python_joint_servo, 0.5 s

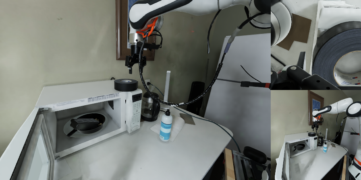R joints -2 15 -2 -84 -2 101 6, 649 -62 407, 1 -2 -100, 19 98 -2, 88. Camera 255 459 499, 58 -76 -29, -79 -61 4
arm.servo_j([-0.042, 0.268, -0.037, -1.468, -0.036, 1.769, 0.104])
arm.gripper.move(0.088)

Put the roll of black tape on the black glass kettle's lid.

arm.servo_j([-0.042, 0.373, -0.035, -1.311, -0.012, 1.701, 0.137])
